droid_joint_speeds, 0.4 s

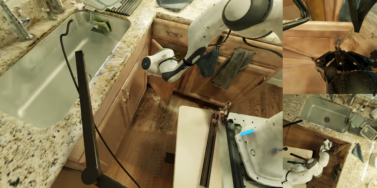R joints 25 77 29 -87 -93 111 -26, 344 -470 -307, -49 -48 -73, -71 71 1, 8. Camera 434 240 520, 10 -52 -85, -98 -19 0

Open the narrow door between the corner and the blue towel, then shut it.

[-0.13, -0.13, -0.20, -0.19, -0.37, 0.29, -0.05, 1.00]
